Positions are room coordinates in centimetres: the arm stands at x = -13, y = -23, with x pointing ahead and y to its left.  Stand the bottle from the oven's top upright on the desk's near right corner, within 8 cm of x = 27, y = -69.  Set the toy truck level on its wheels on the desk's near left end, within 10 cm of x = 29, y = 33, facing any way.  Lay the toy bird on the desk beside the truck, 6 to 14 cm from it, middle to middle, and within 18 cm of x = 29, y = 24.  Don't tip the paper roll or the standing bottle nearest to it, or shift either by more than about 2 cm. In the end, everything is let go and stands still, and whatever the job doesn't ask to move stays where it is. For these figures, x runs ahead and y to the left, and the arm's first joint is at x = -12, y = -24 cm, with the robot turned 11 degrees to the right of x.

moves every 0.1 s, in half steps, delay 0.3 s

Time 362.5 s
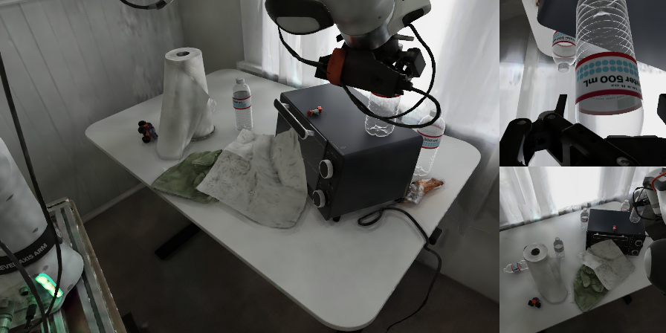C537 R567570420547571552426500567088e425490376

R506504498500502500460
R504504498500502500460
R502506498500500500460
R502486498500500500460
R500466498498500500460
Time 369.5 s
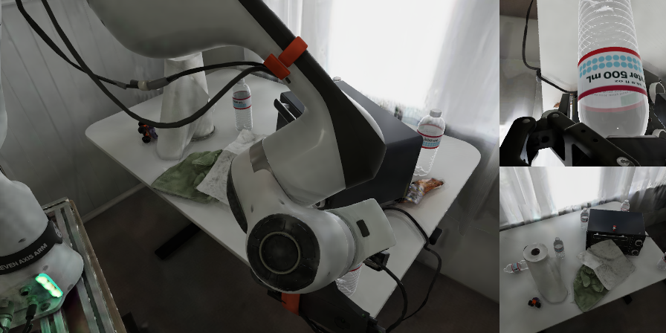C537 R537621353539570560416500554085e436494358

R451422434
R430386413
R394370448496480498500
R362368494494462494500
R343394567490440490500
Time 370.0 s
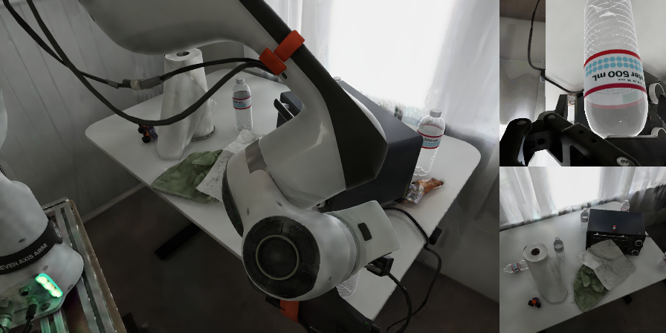C537 R535617347538571559416501554088e433492356

R337420619485428487500
R336444649481418485500
R339456657479414481500
R342462651475414479500
R346462643475414477500
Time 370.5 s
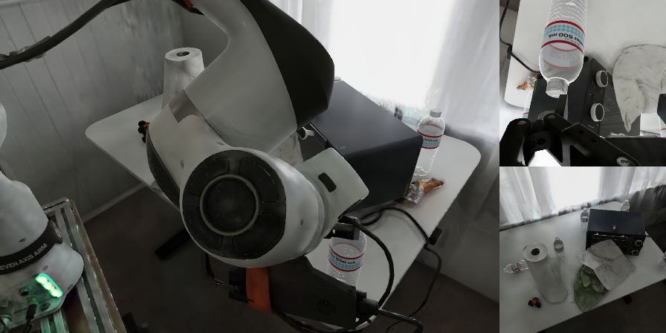C537 R515598348523574563404508526088e411480347

R348460637475416475500
R351462632477416475500
R351462628477416475500
R351464626477414475500
R351464624477414477500
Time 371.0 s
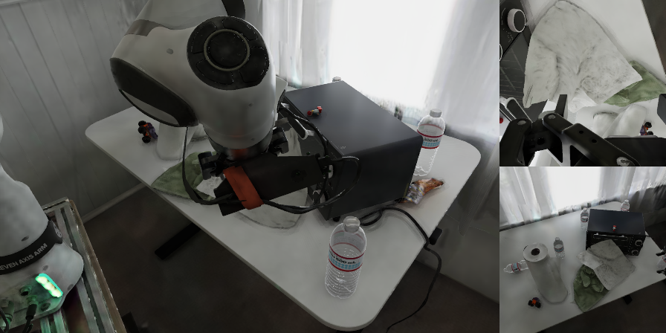C537 R488591377495582557406516469088e388476341

R353466622477414477500
R357470620477416477500
R361474620477416477500
R365482620477420477500
R371490622477424477500
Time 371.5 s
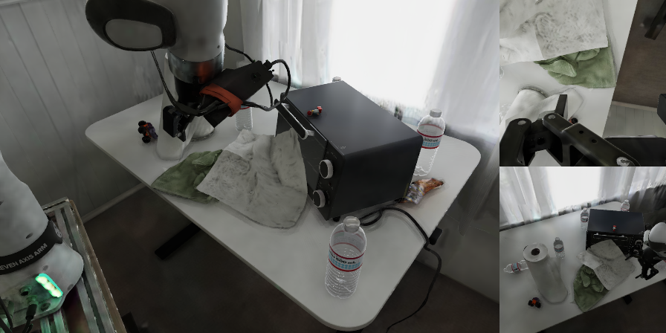C537 R462584404480590538440519422088e374478337

R379502625479432477500
R385510631479438477500
R398526636481446475500
R406540646483452473500
R414560652487460473500
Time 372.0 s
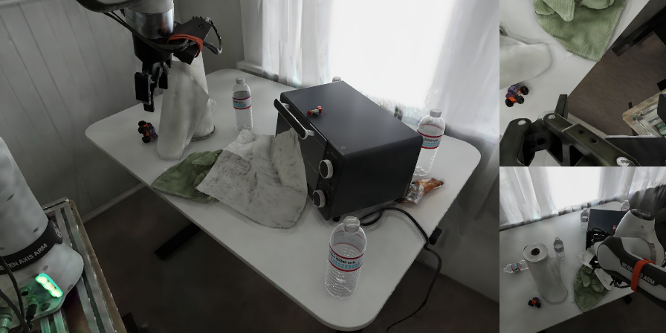C537 R435581429479597515488513402088e372478336

R419572656489466472500
R423586657493476474500
R425594659497482474500
R429606661501490474500
R431614661503496476500
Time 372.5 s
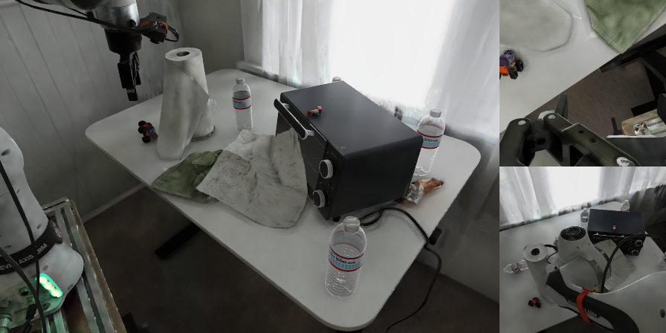C537 R414589454493600502520503402088e379476351

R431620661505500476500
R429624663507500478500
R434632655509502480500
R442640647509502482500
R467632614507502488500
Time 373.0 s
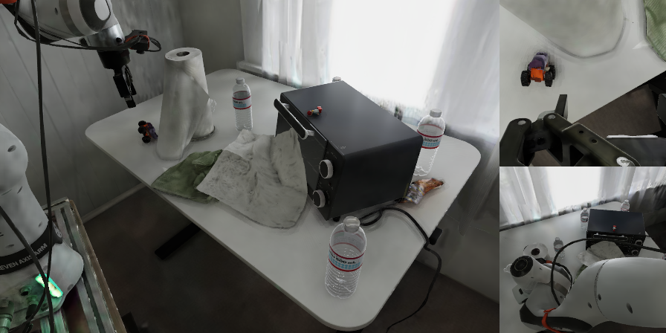C537 R401608480510599501527498404088e391480377

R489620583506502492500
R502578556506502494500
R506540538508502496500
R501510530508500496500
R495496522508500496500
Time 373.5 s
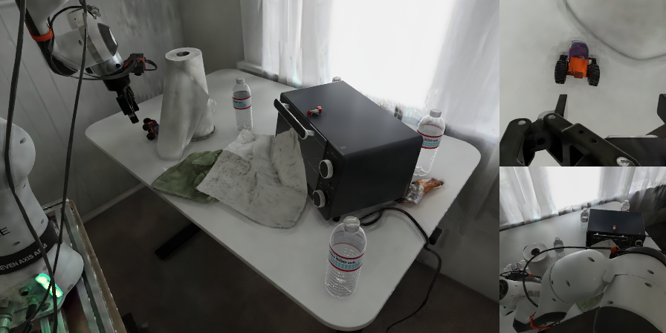C537 R393631497518598502527497404088e397494402

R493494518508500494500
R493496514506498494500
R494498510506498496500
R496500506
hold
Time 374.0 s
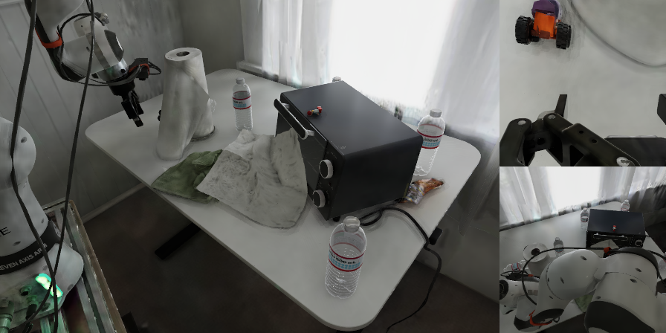C537 R394634500519598503526498403088e398498407

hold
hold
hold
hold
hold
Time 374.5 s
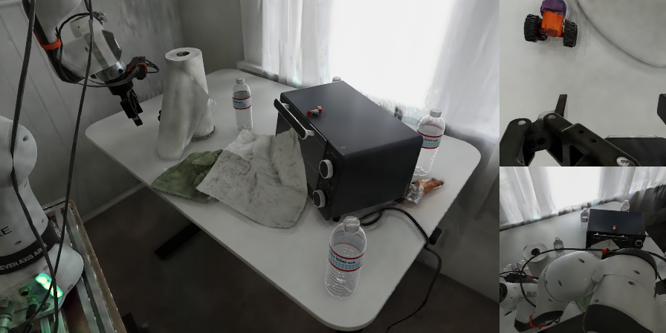C537 R393634502521598506526500404088e397498407

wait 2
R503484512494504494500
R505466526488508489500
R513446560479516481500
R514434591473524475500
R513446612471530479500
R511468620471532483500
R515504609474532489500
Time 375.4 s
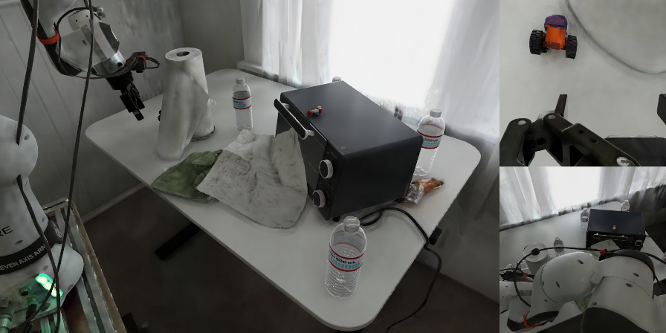C537 R396629505528596500523493403088e395500409

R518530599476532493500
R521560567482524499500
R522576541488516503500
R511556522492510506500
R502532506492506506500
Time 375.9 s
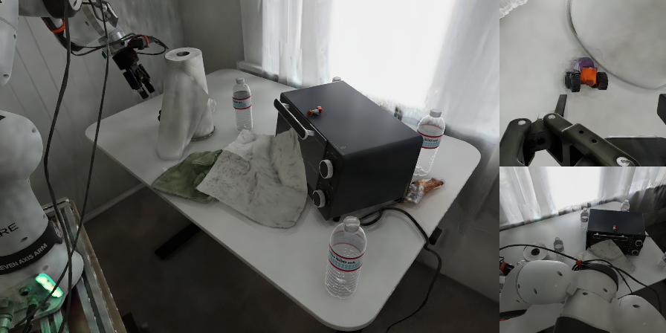C537 R401622521540590482504478402088e389516422

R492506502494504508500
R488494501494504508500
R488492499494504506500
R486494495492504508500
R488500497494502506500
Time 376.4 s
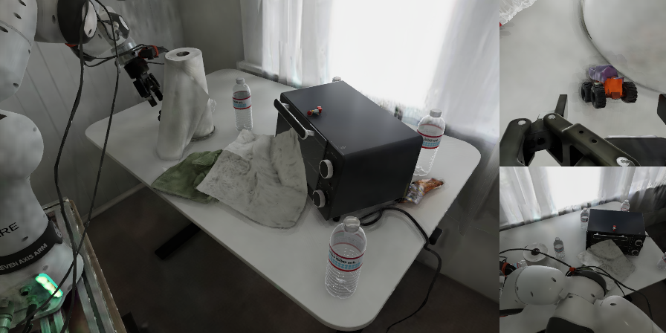C537 R405632526540589479499477403088e389529429

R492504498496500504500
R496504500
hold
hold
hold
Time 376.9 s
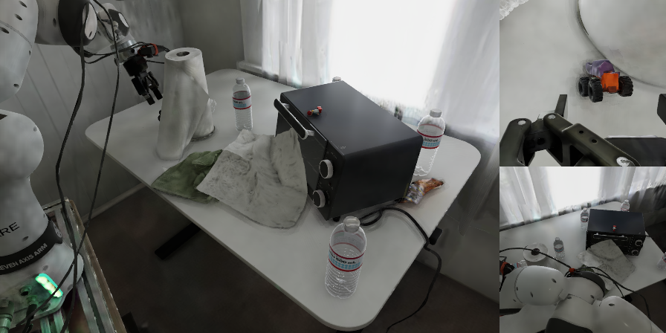C537 R403631525538589476498475403088e388530429

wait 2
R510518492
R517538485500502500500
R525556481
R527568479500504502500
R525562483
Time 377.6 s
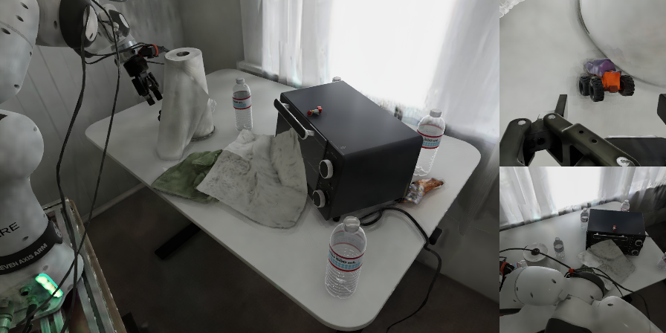C537 R403631525537589475498474403088e388532429

R521554485
R514540489506504502500
R510530492506504500500
R506522494506504500500
R504518494506504500500
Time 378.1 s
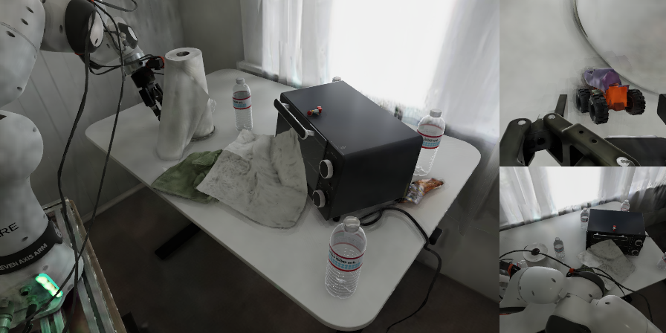C537 R408641522537589473497471404088e390535430

R504514496506504500500
R504512498506502500500
R504510498506502500460
R502510498506502500460
R502508498506502500460
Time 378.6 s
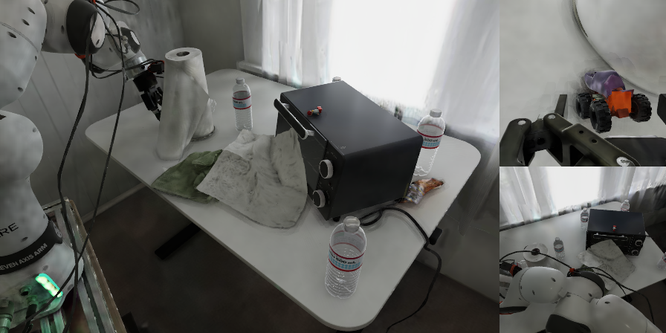C537 R409644521537589472497472404088e391535430

R504508498506502500460
R504506496504502500460
R504502494502502500460e508488496
R492476500502502500460
R480448509502502500460
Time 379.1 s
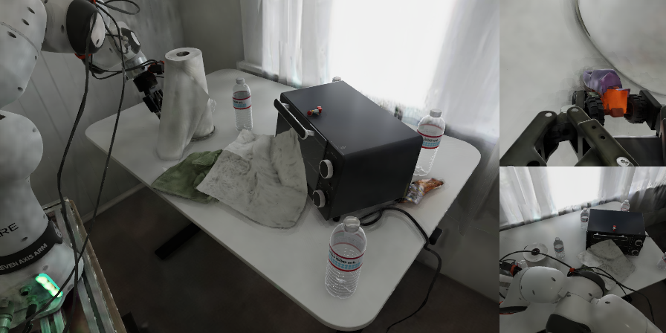C537 R409644522537589474496473404057e391535430

R471422515
R461400520
R467418513
R476446505
R486474499
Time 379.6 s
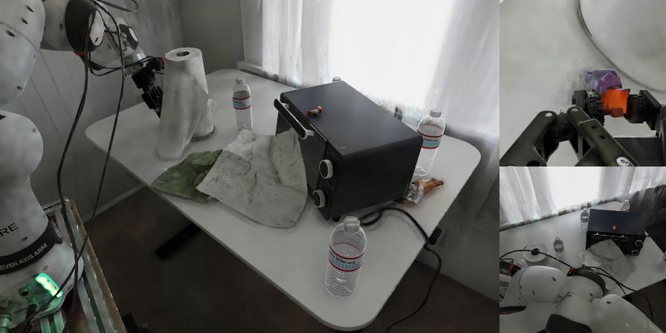C537 R407640524537590475496475403057e390534430

R494490494
R496492492
R496492494
R496492496
R496492500
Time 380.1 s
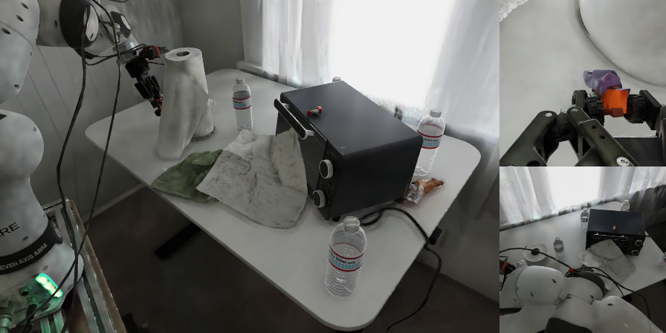C537 R404632525537590476496475403057e389531429

R496496500
hold
hold
hold
hold
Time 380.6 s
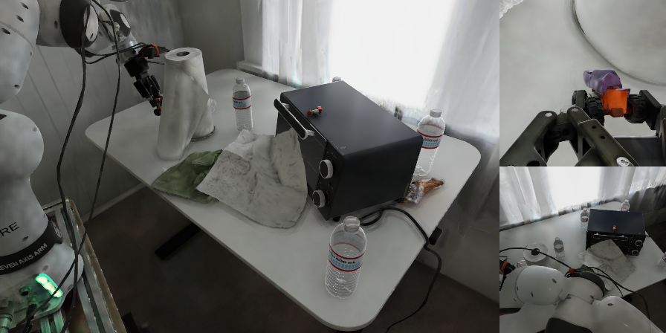C537 R404631525537589474495474404057e389531429

R498502500502484498490
R494504500504472498490
R490504500508448494490
R490502496513428487490
R486496489515414483490
R483492479515406483490
R479490469515402483490
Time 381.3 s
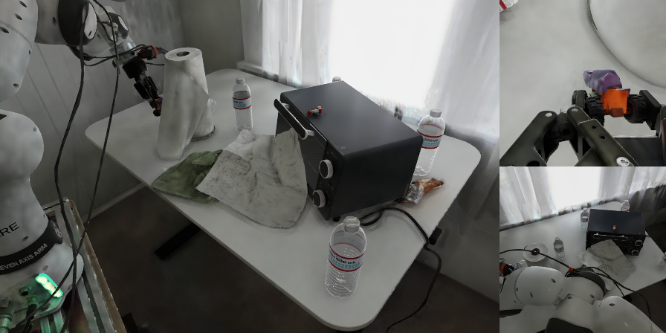C537 R402633527539590481509476403057e388529428

R478490463515402483490
R480492459515402483490
R478494455515404485490
R472494453515408485490
R466494453517414487490
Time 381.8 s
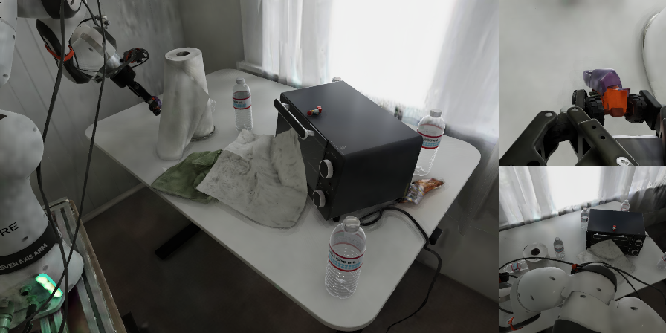C537 R397634531550585518558483421057e388515422

R460496454518424489490
R456496454516434491490
R452496456516442493490
R450496458516448495490
R440496456522452497490
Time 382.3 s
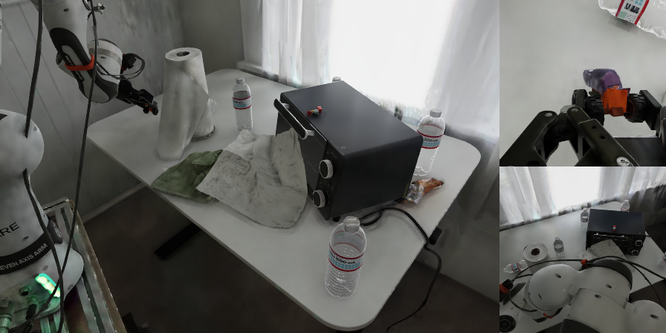C537 R394634530539575553590481461057e389507416

R432498453526456499490
R414498448540474500490
R404496444550490506490
R404504450556502508490
R408512460558504510490
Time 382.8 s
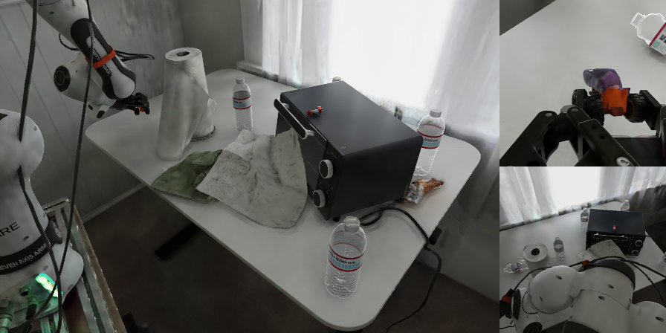C537 R385633528524562575597478487057e388505415

R433528481552504510490
R452544500546502510490
R474558505530498509490
R484566507518496509490
R488562507508494508490e471554529
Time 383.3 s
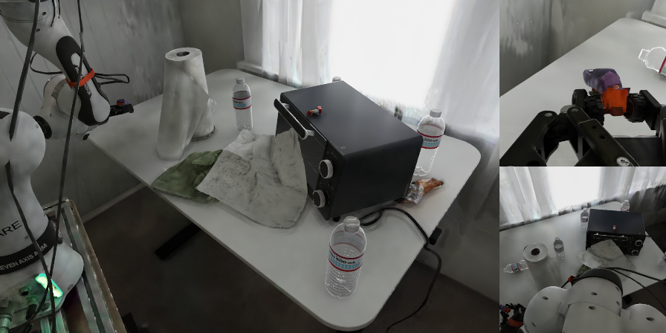C537 R371632526527529592596485476057e382509417

R490552502504494506490e469540519
R486540501502492504490
R484534495500492504490
R486528493498492504490
R490524490498494504490
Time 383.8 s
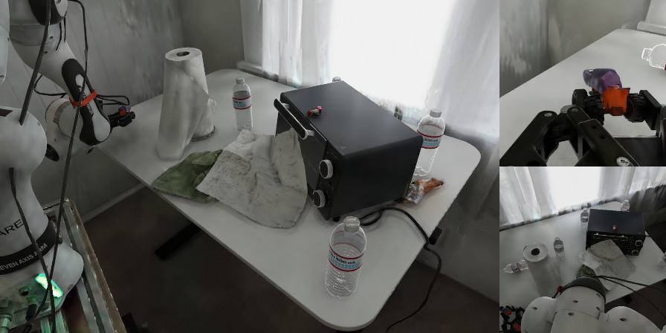C537 R370640528529518594596489472057e379519424

R492520490498494504490
R492518490498494504490
R491518488498494504490
R491518488496494504490
R491516488496494504490
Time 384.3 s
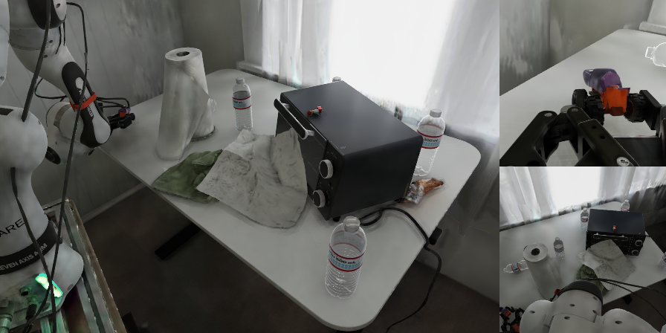C537 R369641528529517594596489473057e377521425

R494512490496494504490
R496506492496496502490
R500502494e492492496
R500498496
R500496498
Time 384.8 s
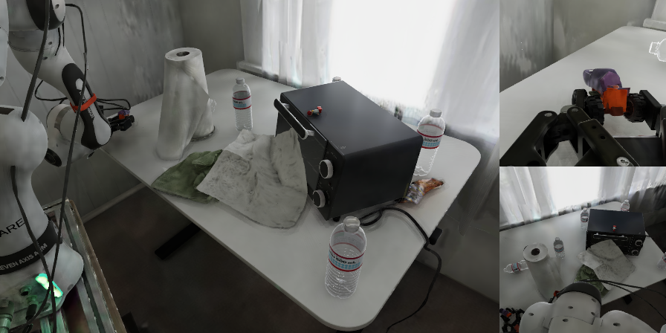C537 R368643527527518595596491475057e376522425

R498492498
R500492500
R502492500
R504494498
R504498496
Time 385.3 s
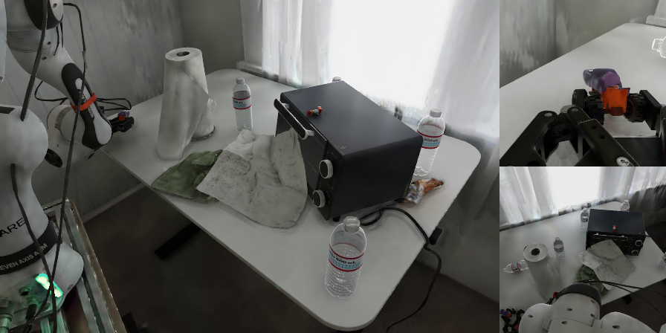C537 R368644527526519595597491476057e375522425

R502500496
hold
hold
hold
hold
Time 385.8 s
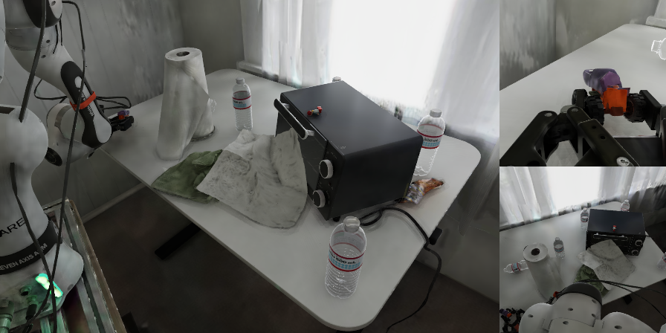C537 R368643527526520595597491476057e375521424

R502500500502500500523
R502500500502500500523
R502500500502500500523
R500500500502500500516
R500500500502500500507
hold
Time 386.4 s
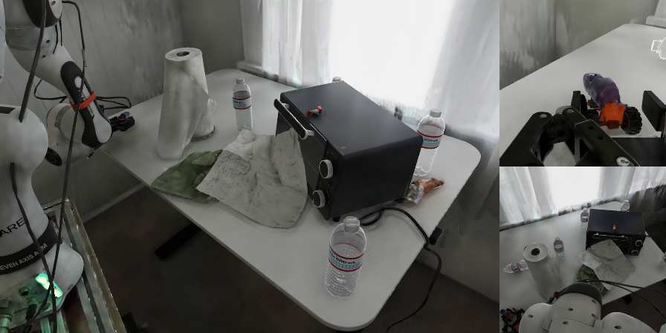C537 R368644527526520595597491476068e375521424

R498472498
R494444496
R509410472496504502500e496414446
R526384447492508502500e505380420
R562400401484514505500
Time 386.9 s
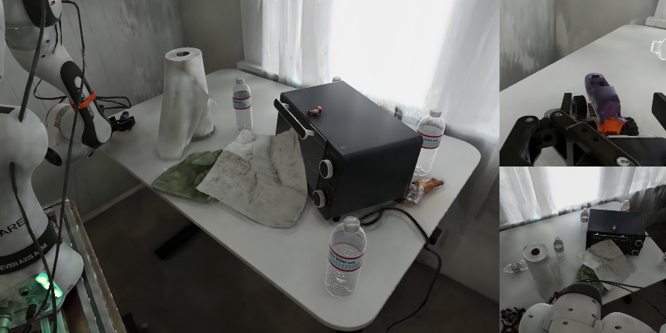C537 R368642527525519595597491476080e375519423

R592422366478518507500
R617446343472524509500
R631458336470528511500
R639458342469536513500
R644454350469540515500
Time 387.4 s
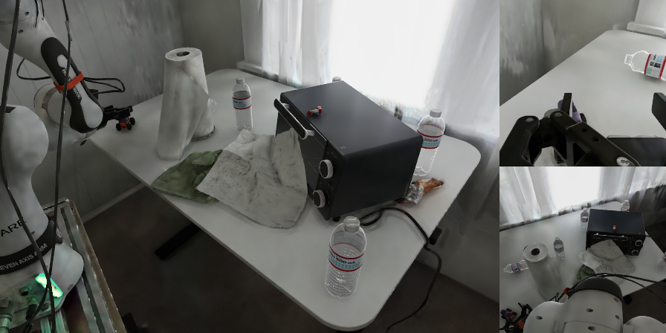C537 R376628516532524592595492469080e376503412

R648448364467550517493
R651442376465554516493
R654438393461562518489
R654436407461564520495
R657436421461564524491
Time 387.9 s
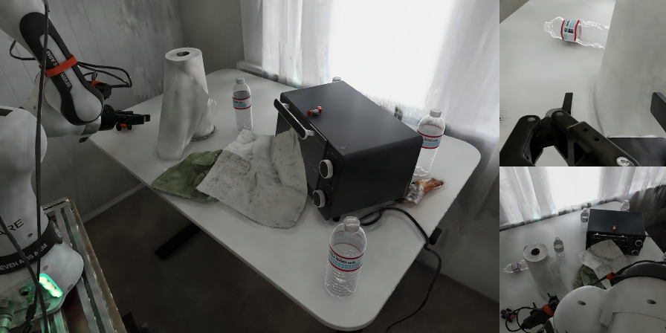C537 R403622488551544574584493446075e384487394

R657438429463562528500
R661440437467558531491
R664440445471552533500
R666442451478546537494
R668442455482542539500
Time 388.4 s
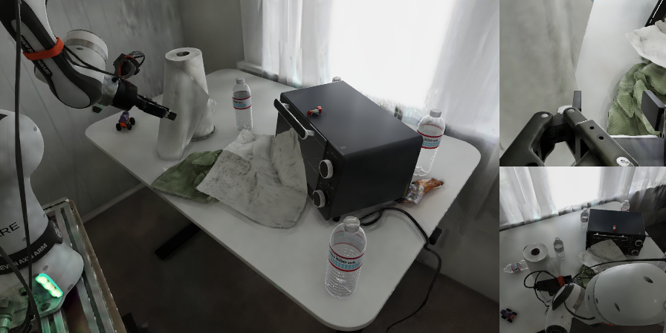C537 R434612469569565531551486415062e391479376

R672442461486536539500
R675442465490532540500
R679442466494528540500
R681444466496524540500
R685448470500520540495
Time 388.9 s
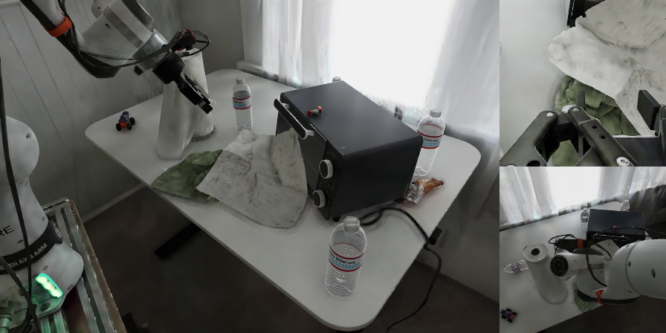C537 R466601456555583498522483404055e396478369

R687452474502518540495
R691454478506516542500
R693456482510514542500
R694466486512510542500
R694476490514508541500
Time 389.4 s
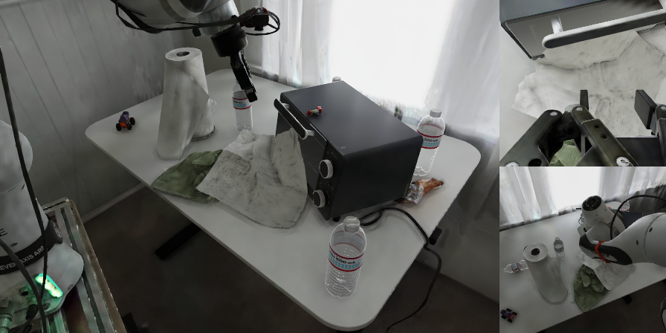C537 R497589445529595491505489401050e403480371

R652516502511502532500
R611554513507496522500e616588553
R565560525503492514500e584566534
R533544531502492510500
R521518527502492506500
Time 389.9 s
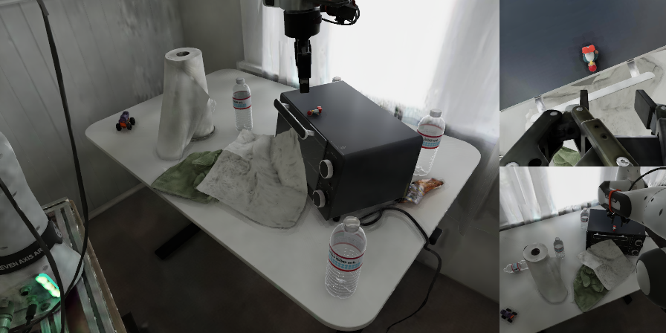C537 R526583436505600499494499400050e419489380

R517500519504492504500
R515496513504492504500
R512498509504494504500
R514502507502494502500
R512506505
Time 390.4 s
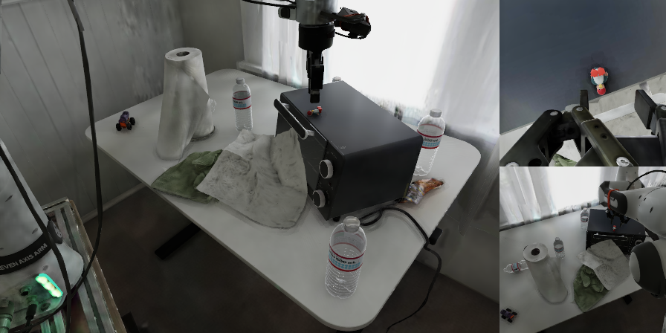C537 R531589439501600498495498400050e427495384

R506506506
R502504506
hold
hold
R498496498
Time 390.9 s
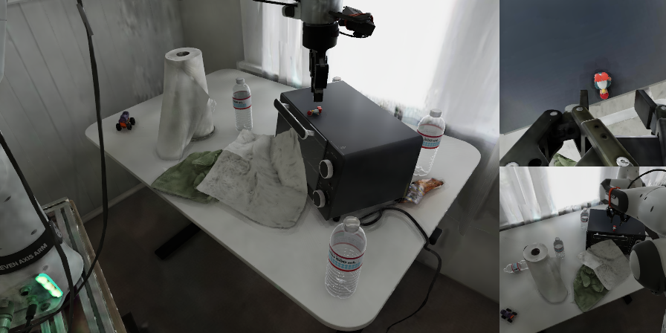C537 R533589440500600500498500400050e429496384

R498498496
R496498496
R496498496
R496498496
R496498496
R496498496
R496518498500490500500
R496536498500482500500
R496550498500482500500
R500558502502486500500
R504554506502492498500
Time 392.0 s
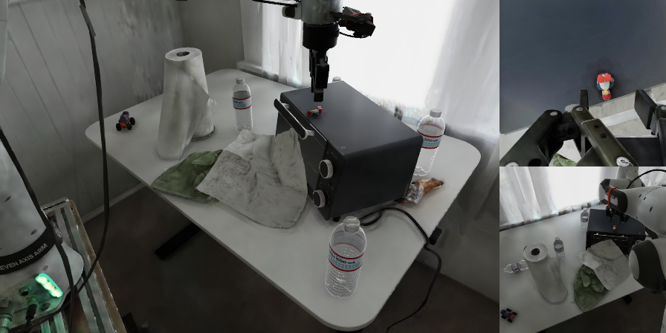C537 R532590440500600499500499400050e429497385

R508546508e520510491
R508536508e519508487
R510526504
R514518497
R512512499498500494500
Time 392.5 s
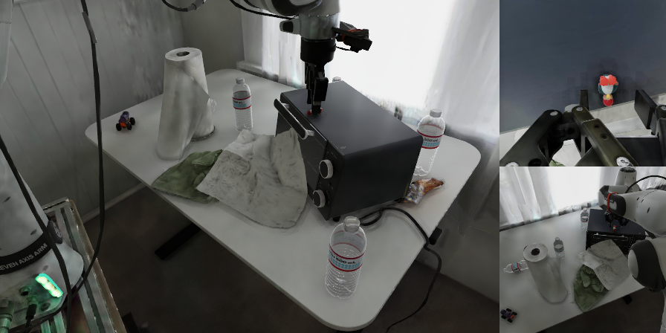C537 R531598440498600499507500400050e430498385

R512512499498500494460
R512512501498500492460
R512512499498500492460
R508510500498500494463
R504508498498502498473
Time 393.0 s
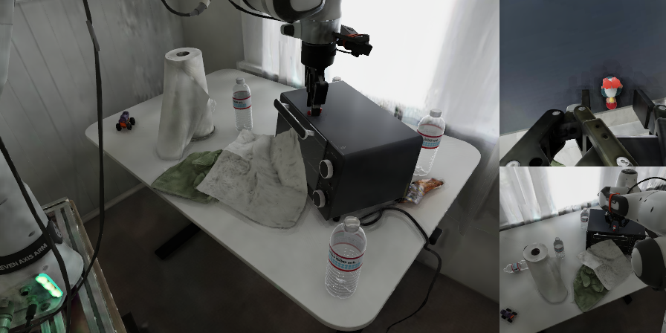C537 R531599440497600501507501400042e432498384

R502504498498502498482
R502478498500502500483
R502452498500500500483
R500428500500500500483
R498408500e491480474
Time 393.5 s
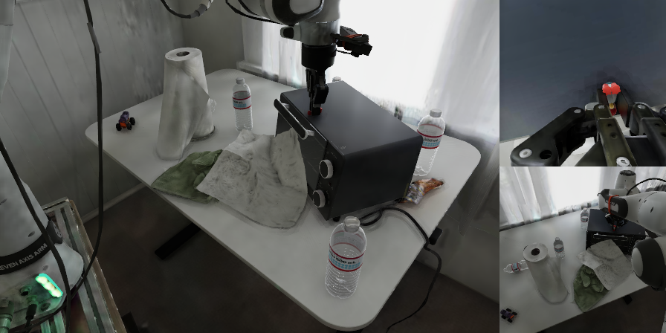C537 R532600440500600500507500400017e432498383

R492422498e493484476
R492446496
R492470492
R490486494
R490490496
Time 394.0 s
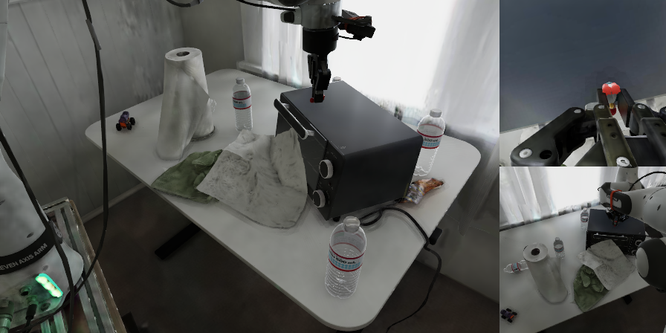C537 R533591441502600501507500400017e431497381

R490488498
R494488498
R498488500
R498492500
hold
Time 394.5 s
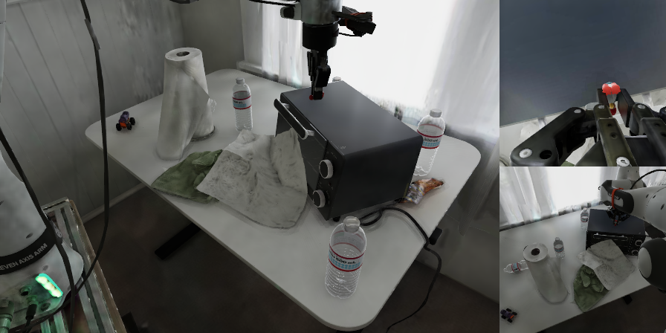C537 R533589440501600500507500400017e431496380

hold
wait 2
R472506507500508500490
R445510514500514500490
R393518527500526500490
R353522534500534498490
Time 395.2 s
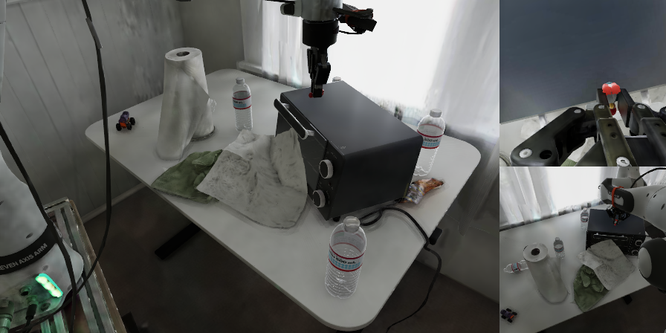C537 R532588440500600500507500400017e430495380

R324524540502542496490
R309526536502544496490
R303526528502546496490
R305528524502548494490
R309528522502550494490
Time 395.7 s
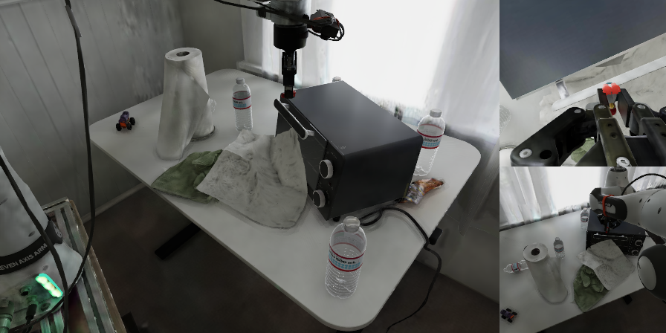C537 R512591448498600499487499401017e422490380

R313528522502550494490
R315528524504550494490
R319528526504548494490
R321530528504550494490
R325530531504550494490
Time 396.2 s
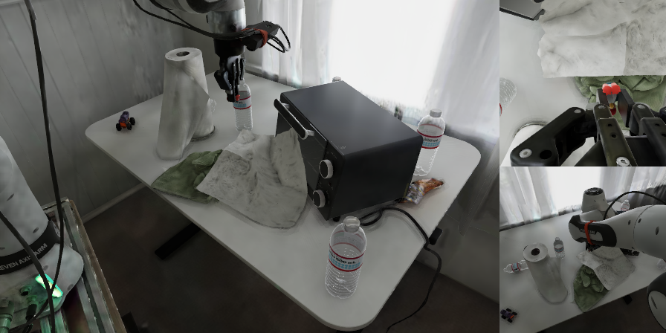C537 R476596457497600498458497409017e407482375

R327534535504550494490
R332534539504550494490
R336538545504552494490
R338542553504552496490
R345550563506552496490
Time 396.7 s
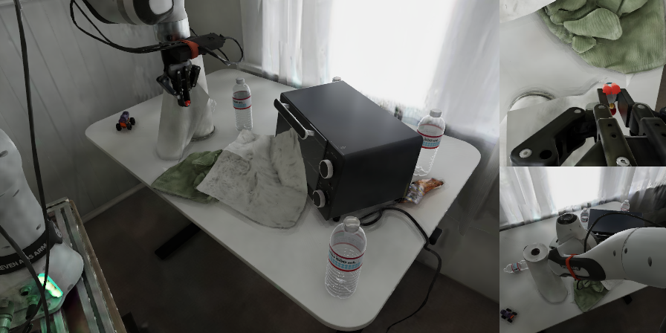C537 R440602466498600498432497427017e397479373

R351560574506554496490
R370580594504552498490
R385594613502550500490
R405614630502540502490
R418632640502530502490
